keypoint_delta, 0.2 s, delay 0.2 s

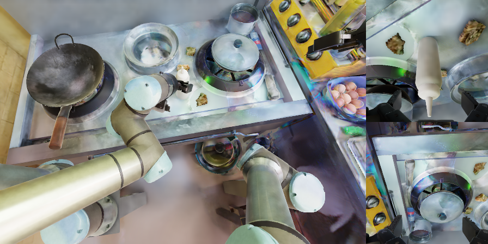R 397 358 352, -7 88 47, -99 -2 -12, 88. L -24 554 383, 23 74 63, -94 0 34, 88. Camera 774, 0 94 35, 100 0 0

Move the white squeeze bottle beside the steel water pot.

L506522519501500499501500499
